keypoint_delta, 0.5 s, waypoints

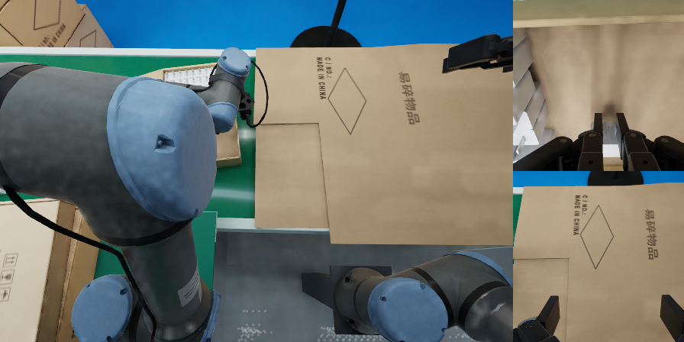R 338 333 291, 0 88 48, 100 -1 1, 87. L -161 780 431, -36 93 -4, 11 0 -99, 14. Camera 768, 0 94 33, 100 0 0

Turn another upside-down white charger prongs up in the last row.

R500500500 L366481508697488537699488511
